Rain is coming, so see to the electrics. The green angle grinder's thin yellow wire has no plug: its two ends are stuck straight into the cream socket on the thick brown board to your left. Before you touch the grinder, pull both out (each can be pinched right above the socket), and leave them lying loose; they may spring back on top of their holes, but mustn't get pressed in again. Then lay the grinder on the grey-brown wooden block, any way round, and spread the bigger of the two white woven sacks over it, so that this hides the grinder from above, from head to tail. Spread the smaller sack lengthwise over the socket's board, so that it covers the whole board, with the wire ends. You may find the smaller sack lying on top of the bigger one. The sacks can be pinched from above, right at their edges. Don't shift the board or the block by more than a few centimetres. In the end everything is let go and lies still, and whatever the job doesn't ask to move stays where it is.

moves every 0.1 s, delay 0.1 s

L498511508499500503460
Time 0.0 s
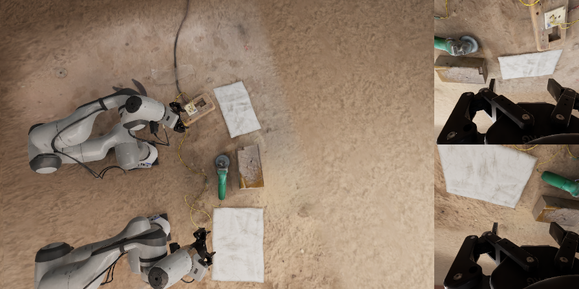C579 R495749180548587509476504597087e344707163 L461752328544589511481497598088e319706284

L497522517499500505460
L497529524499500506460
L498528523499500506460
L496528522498499506460
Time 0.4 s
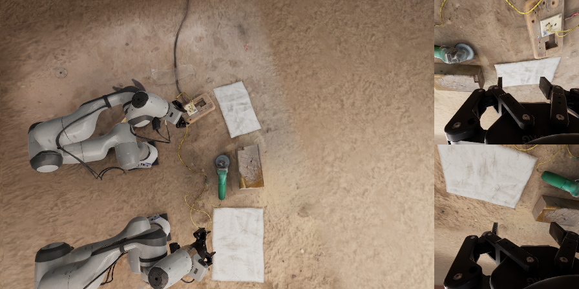C579 R495749180548587509476504597087e344707163 L459761335538592510481498598060e323702285

L498516514499499504469
L499516514500500504479
L497520517499500505489
L496530524498500507500
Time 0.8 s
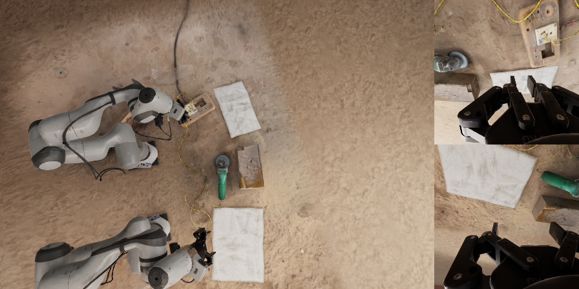C579 R495749180548587509476504597087e344707163 L458769341531595508480498598025e329696286

L500517516499500503500
L499515514500500504500
L496520517499500505500
L495530524498500507500
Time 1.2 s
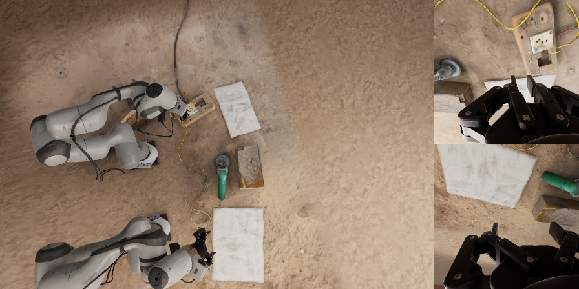C579 R495749180548587509476504597087e344707163 L456778348524597506480499598024e337691289

L501518516499500503500
L499516514500500504500
L496520517499500505500
L495530524498500507500
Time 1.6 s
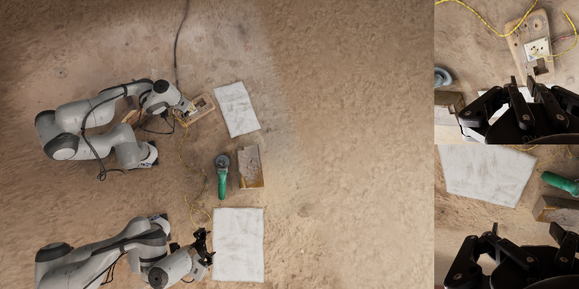C579 R495749180548587509476504597087e344707163 L455787355517598504480499598024e347685294

L501518516499500504500
L500516513499500504500
L497520516499500505500
L495530524498500507500
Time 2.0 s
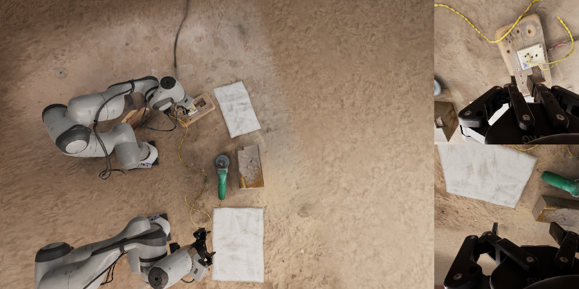C579 R495749180548587509476504597087e344707163 L454796362509600502480500598024e358681299

L501518515499500503500
L501516509499500502500
L498519508499500502500
L498525511499500503500
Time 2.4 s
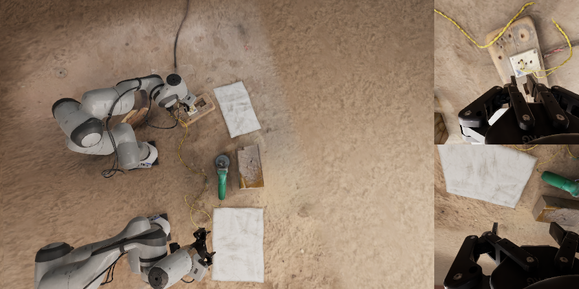C579 R495749180548587509476504597087e344707163 L452805368503600501479500598024e370679304

L503520509500500502500
L501511505500500502500
L499510503
L500510502
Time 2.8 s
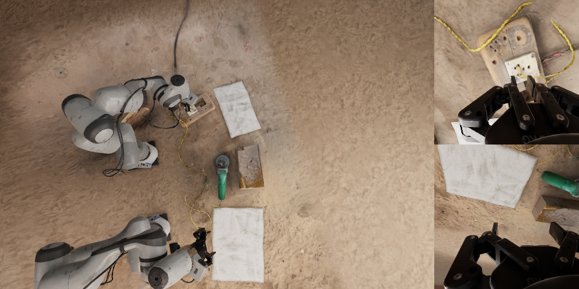C579 R495749180548587509476504597087e344707163 L452813371500600500479500598024e379679307

L502510501
L501508501
L501507501
L500508501
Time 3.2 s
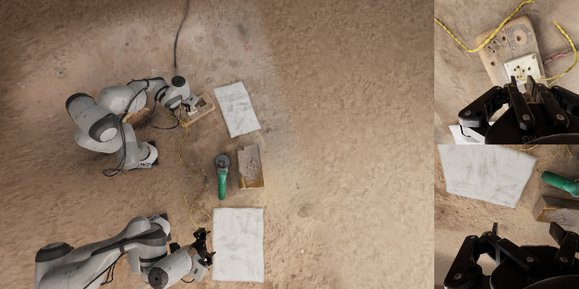C579 R495749180548587509476504597087e344707163 L452816371499600500479500598024e382680308

L501508500
L501505500
L501502501
hold
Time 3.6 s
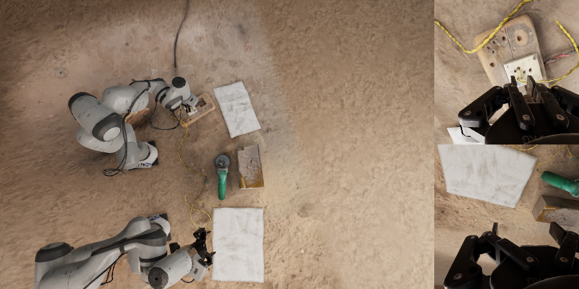C579 R495749180548587509476504597087e344707163 L452818371500600500479500598024e384680309

hold
hold
hold
hold
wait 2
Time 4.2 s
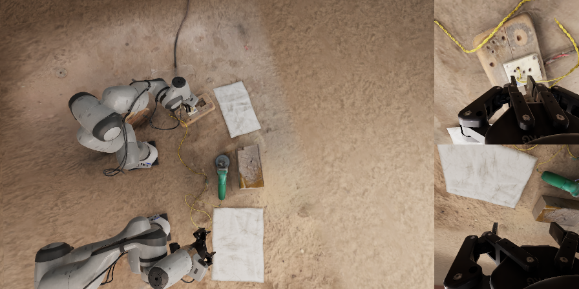C579 R495749180548587509476504597087e344707163 L452819372500600500479500598024e385680309

hold
L499510500
L498519501500501500500
L498518501
L500512500
L500509500
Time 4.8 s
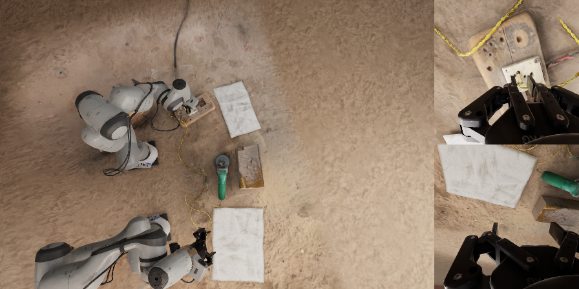C579 R495749180548587509476504597087e344707163 L451825372499600500480499598024e391681311

L499512500
L500509500
L501505499
L500504499
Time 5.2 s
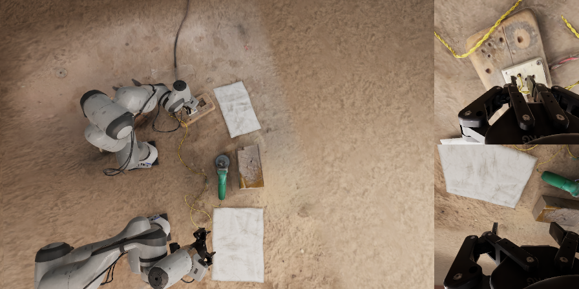C579 R495749180548587509476504597087e344707163 L451828372500600500480500598024e395682312

L500507500
L500508499
L500508499
L500505499
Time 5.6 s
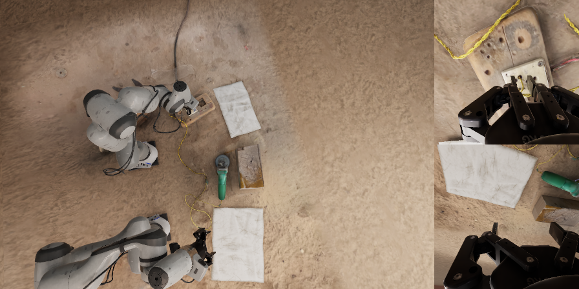C579 R495749180548587509476504597087e344707163 L451831372500600500480500598024e397682312

hold
hold
hold
hold
L500499500500500499476
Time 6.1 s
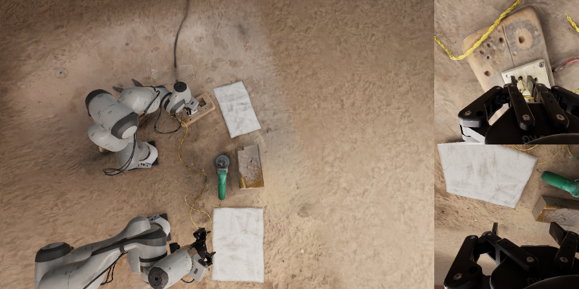C579 R495749180548587509476504597087e344707163 L451832372500600500480500598024e398683312

L500499500500500499476
L500499499499501500479
L500500499500500500489
L501500500500500500495
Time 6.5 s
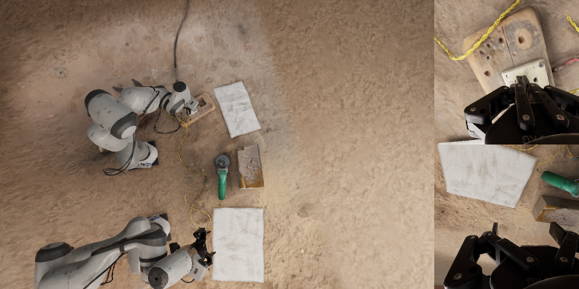C579 R495749180548587509476504597087e344707163 L451832372500600500481500598005e398683312

L500500500500500500495
L500491500500500500495
L500482500
L493482498
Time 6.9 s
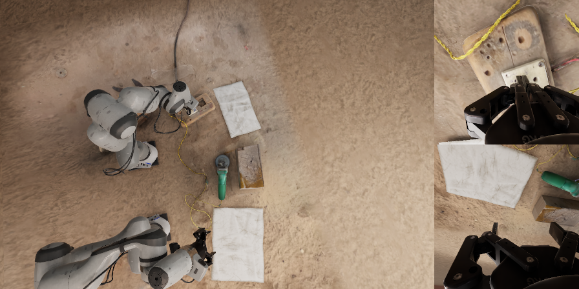C579 R495749180548587509476504597087e344707163 L452830372500600500480500598005e396682312

L486491498
L484500499
L491499499
L494501500
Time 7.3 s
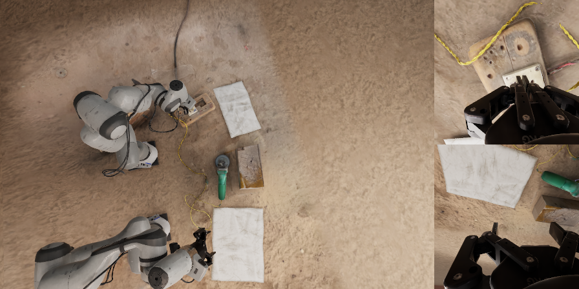C579 R495749180548587509476504597087e344707163 L447826371500600500480500598005e389681311

L495505500
L496507501
L496508501
L496507501
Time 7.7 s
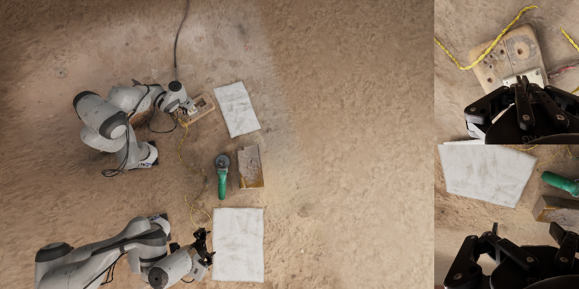C579 R495749180548587509476504597087e344707163 L446828370500600500480500598005e389681311

L497505501
L499502501
hold
hold
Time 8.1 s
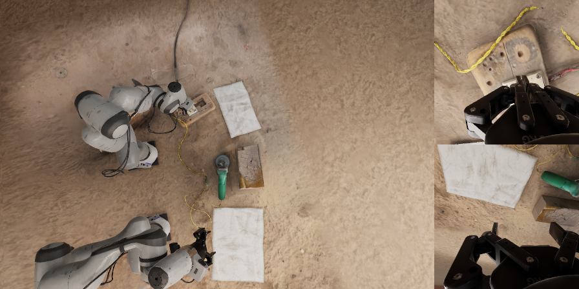C579 R495749180548587509476504597087e344707163 L445829370500600500480500598005e390681311

hold
L500500501500500500519
L500500501500500500519
L500500501500500500519
L500500501500500500508
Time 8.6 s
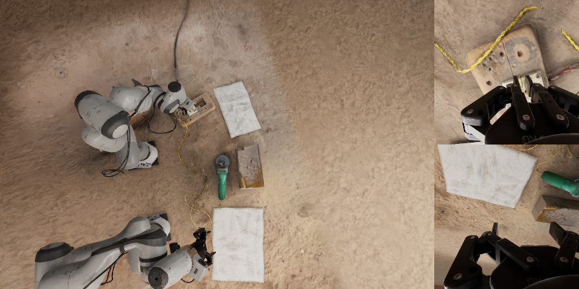C579 R495749180548587509476504597087e344707163 L445829371500600500480500598020e390681311

L503490501
L506479501
L518481503
L525491505
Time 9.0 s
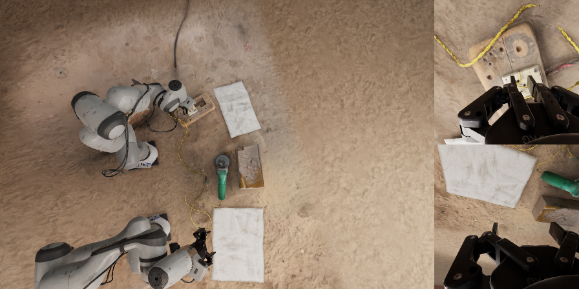C579 R495749180548587509476504597087e344707163 L447824371501600500480500598025e388680310

L520502503
L516505502
L513502504
L512503503
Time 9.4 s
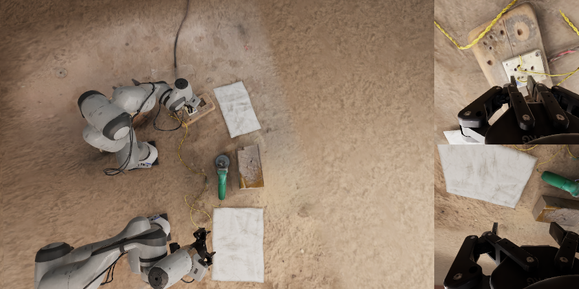C579 R495749180548587509476504597087e344707163 L455824373500600500480500598025e393681311

L507508500
L501510500
L500510501
L500507500
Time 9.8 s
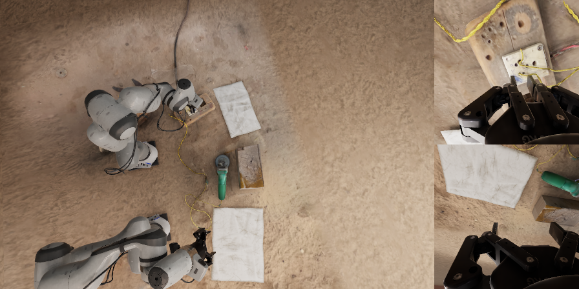C579 R495749180548587509476504597087e344707163 L458827373500600500480500598025e398682312

L501504500
L500505501
L500507501
L500508500
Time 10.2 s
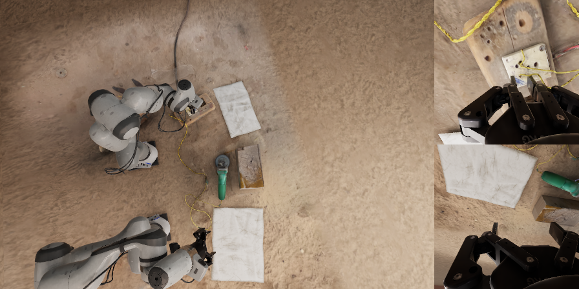C579 R495749180548587509476504597087e344707163 L458830373500600500480500598025e401683312

L500506500
L500503500
hold
hold
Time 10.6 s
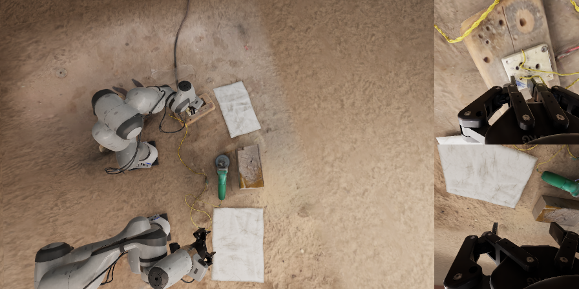C579 R495749180548587509476504597087e344707163 L458832373500600500480500598025e403684313

hold
hold
L500499500500500500476
L500499500500500500476
L500499500500500500479
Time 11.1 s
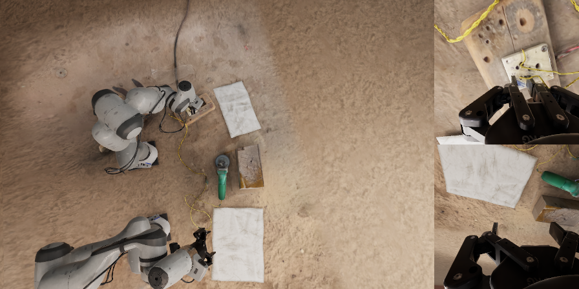C579 R495749180548587509476504597087e344707163 L458832373500600500480500598017e403684313

L499500500500500500489
hold
L500500499
L500491500
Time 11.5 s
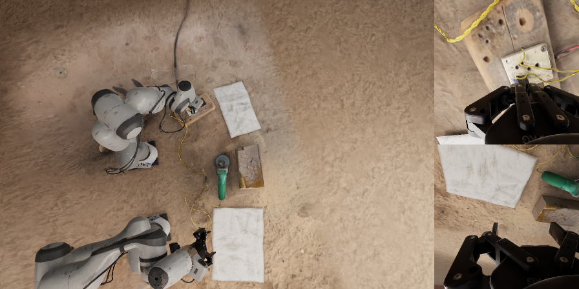C579 R495749180548587509476504597087e344707163 L458832373500600500480500598005e402684312

L500482500
L507482501
L511492502
L514501502
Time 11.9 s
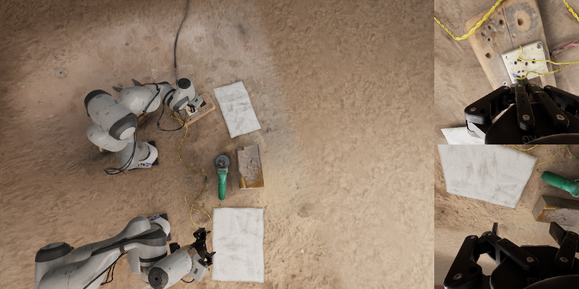C579 R495749180548587509476504597087e344707163 L459826374501600500480500598005e398682312

L511501501
L507501501
L504504500
L505507500
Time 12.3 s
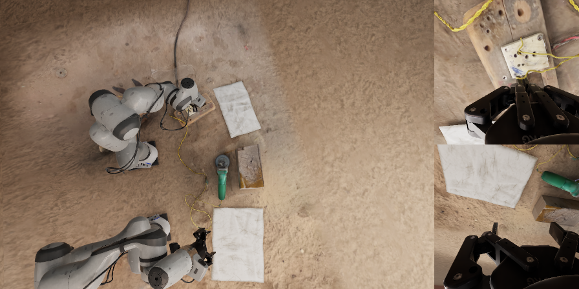C579 R495749180548587509476504597087e344707163 L462826374500600500480500598005e401683312

L506508501
L506507501
L505505501
L503502500
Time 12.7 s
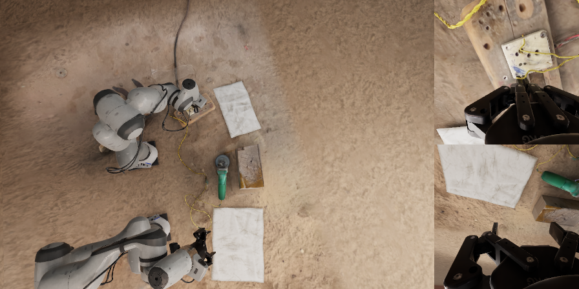C579 R495749180548587509476504597087e344707163 L464829374500600500480500598005e405684312

L502500500
hold
hold
hold
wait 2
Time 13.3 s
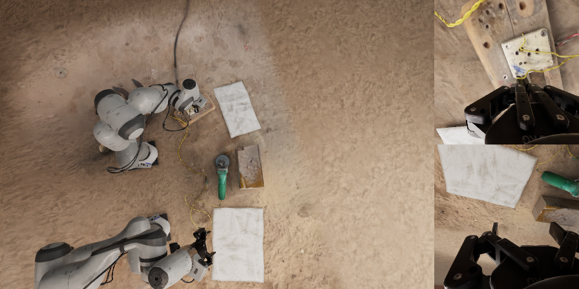C579 R495749180548587509476504597087e344707163 L464829374500600500480500598005e405685313

hold
R504505512500500501460 L501500500500500500534
R509510524500500501460 L501500500500500500534
R513514534500499501460 L500500500500500500532
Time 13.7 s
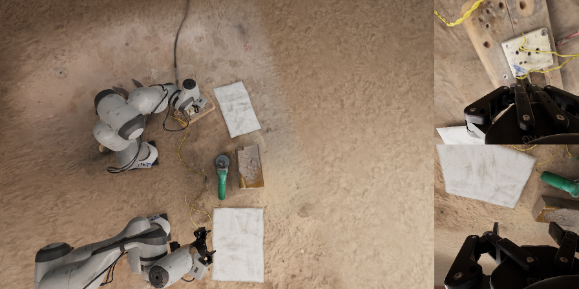C579 R495750183547588509476504597081e346706163 L465829374500600500480500598011e405685313

R513514532500499501462 L498500502500500501522
R512513531500500502472 L498500502500500501513
R508507519500500501481
R509507520500500501491 L500496500
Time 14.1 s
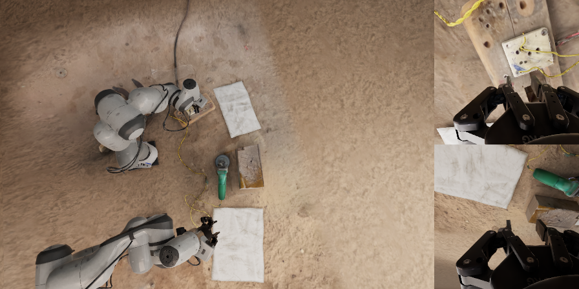C579 R500756196545589509475504597043e353698163 L464829374500600500481500598039e405685312

R509509524 L500492500
R512514534501500502500 L500489500
R509508520 L499492500
R508506518 L500492501
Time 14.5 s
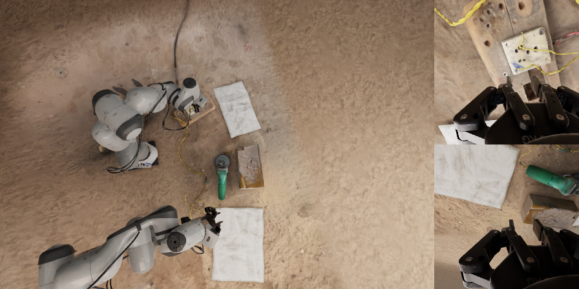C579 R504760206544589509474503597038e361692165 L465827375500600500480500598039e403684312

R508509525500499501500 L502489501500499500500
R512515535 L503484502
R511509521 L501489501
R509506518500500501500 L505495505
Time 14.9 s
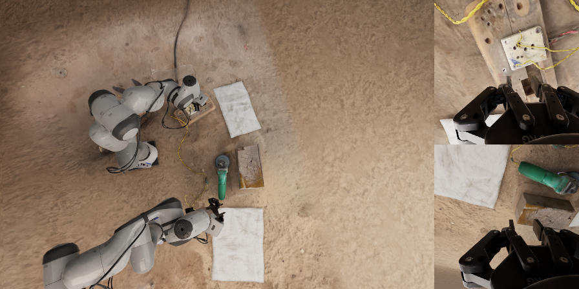C579 R507764216542590510473502596038e370687168 L465822375500600500480500598039e401683312

R508509524 L510497508500499500500
R512514535500500502500 L514495511
R510510521 L509497506
R509506517 L509500507
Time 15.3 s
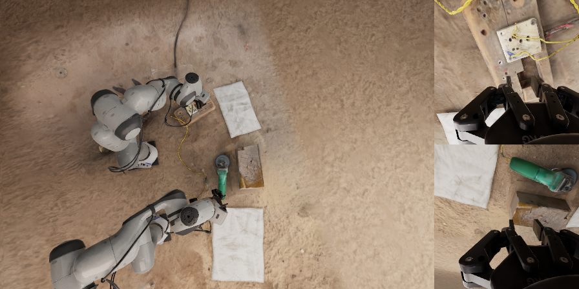C579 R511769226541591510473502596038e379683172 L469820379500600500479500598039e403684312

R509508523500499501500 L511503510500499500500
R512515534 L516503514
R511509520 L510502508
R509507517500500501500 L509501508
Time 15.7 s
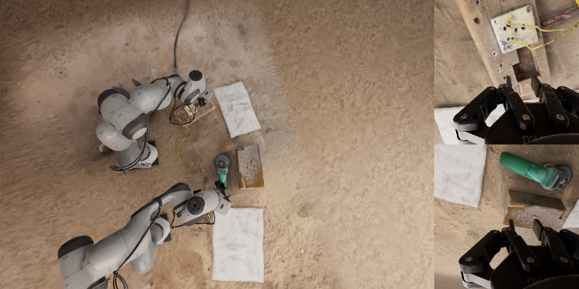C579 R514773236539591511472501596038e389680176 L474821383500600501478499597039e408686314

R508508524 L511501510499499500500
R512514534499500502500 L516503514
R511509520 L511503508
R510507517 L509502507
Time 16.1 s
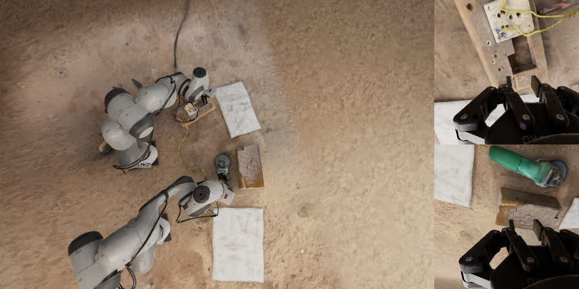C579 R518777246537592510472501596038e399679180 L478822387499600500477500597039e414689315

R509509523500500501500 L511501509
R512515534 L516502514500499500500
R512509520 L511503508
R510507518500500500500 L510502507
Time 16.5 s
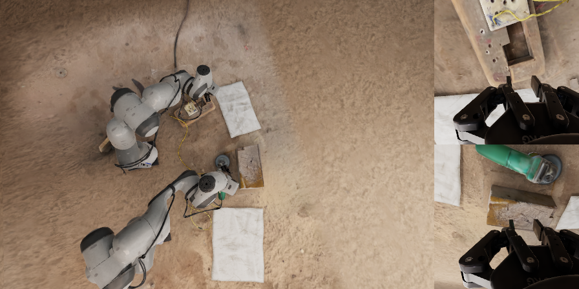C579 R521781256536593511471500596038e410679184 L483823391499600501476499597039e418692317

R508509524500499501500 L511501510
R512515534 L516502514499499500500
R511510519 L510503508
R509507518499500501500 L510501507
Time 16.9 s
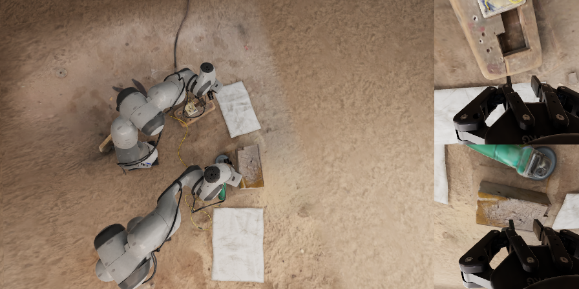C579 R525786266534593512470499596038e420681187 L488824395499600500475500597039e422695319

R508508524 L511501510
R513514534500500502500 L516502514500499499500
R511510520 L511503508
R509507518500500501500 L510501507
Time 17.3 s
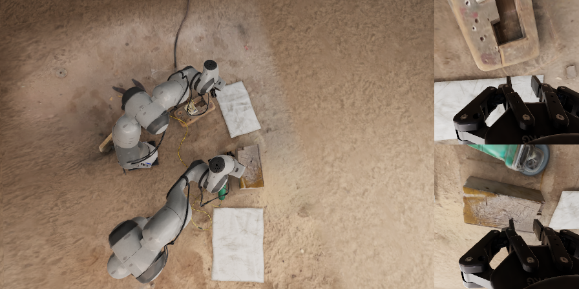C579 R529790276533594512470499595038e431685190 L492825400500600500474500597039e426699322

R508507524499500501500 L512501510
R511515534 L516502515499499500500
R512510520 L510503509
R510507517500500501500 L510501508
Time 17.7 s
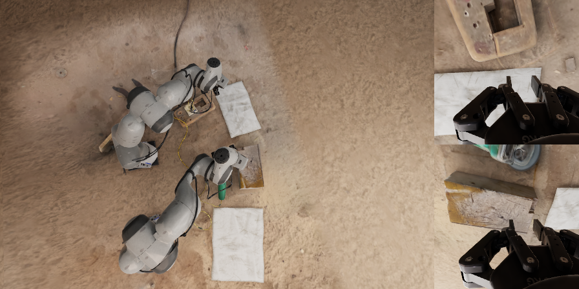C579 R532794286531594511470498595038e441690195 L497826404500600500473500596039e429703324

R509508523 L512500509
R512515534500499502500 L516503513500499500500
R510511521 L510503508
R510506518 L510501508
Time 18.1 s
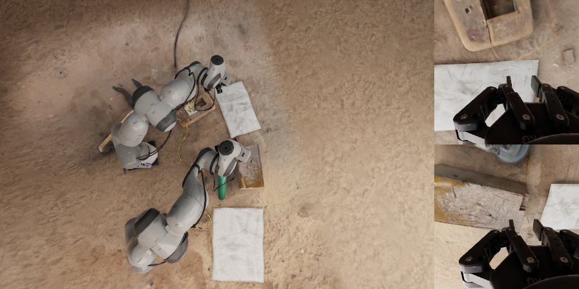C579 R536798296529595512469497595038e449696200 L502827408500600500472500596039e432707327

R509507523499500501500 L512500510
R512515534 L516502514499499500500
R511511521 L510503508
R511507517500500500500 L510501508
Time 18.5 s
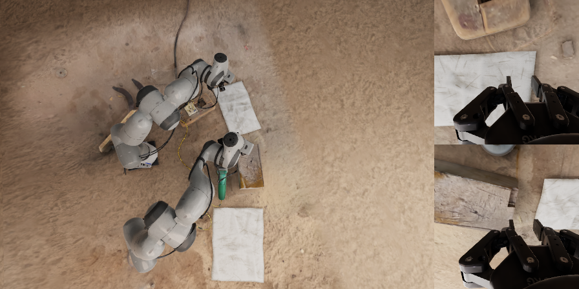C579 R539803306527595512469497595038e455704207 L506828412500600500472500596039e435712330

R509507523499499501500 L512500510
R512515534499499502500 L516503514500499500500
R510512522 L510503509
R510510516 L510503507
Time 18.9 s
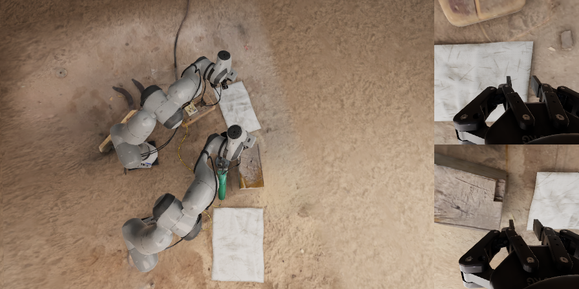C579 R543807316526596512468497595038e459714214 L511829416500600500471500596039e438717333

R509513519500499501500 L512503509499499500500
R511522530 L515507513
R509516520 L510506509
R507515512499500501500 L509505507
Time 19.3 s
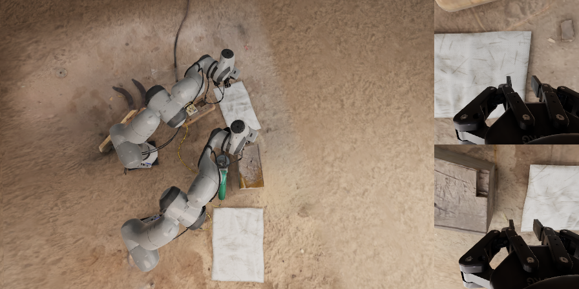C579 R546814325524596513467496594038e462725221 L515831420500600500470500595039e440724336

R506520511 L510505507500499500500
R507533519 L513511511
R506522514 L509508507
R504516507 L506505505
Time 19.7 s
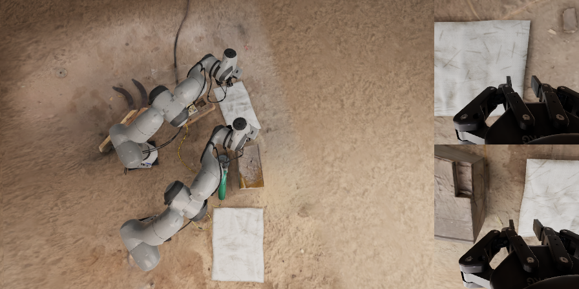C579 R548824330523596512467496594038e463738227 L519835423500600500469500595039e442731339

R503516502 L505502504500499500500
R503526505 L506506505
R503523507 L506507505
R503511504 L504503503
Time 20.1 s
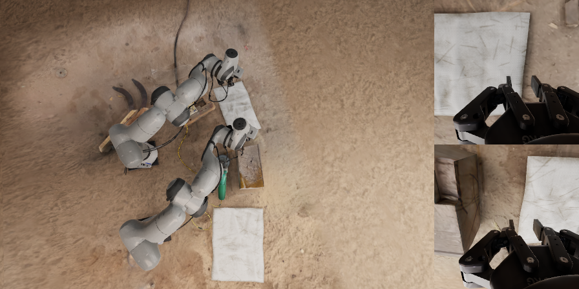C579 R549832332523597512467496594038e463746230 L521837425500600500469499595039e442736341

R501508502 L503501502
R501509501 L502502501
R501510502 L502503502
R501508502 L502502502
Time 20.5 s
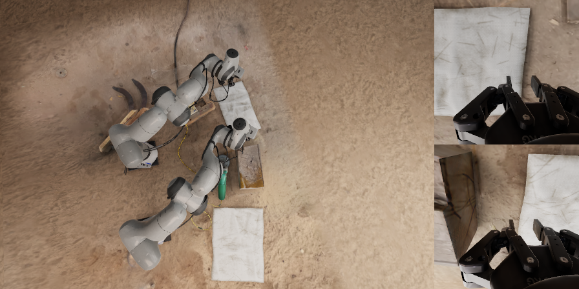C579 R549836333523597512467497594038e463751231 L522839426500600500469499595039e443738342

R501507502 L502501502
R501507502 L502501501499499500500
R501507502 L502502501
R501505501 L502501501
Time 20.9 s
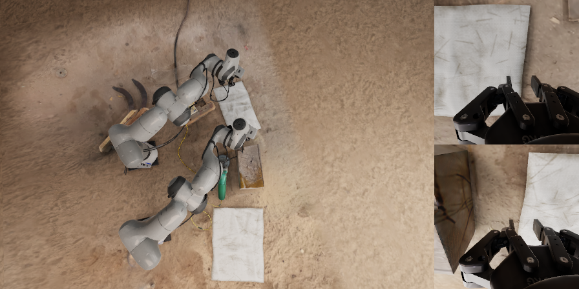C579 R550839334524596512467497594038e462754232 L522840427499600500468500595039e443740343

hold
hold
hold
hold
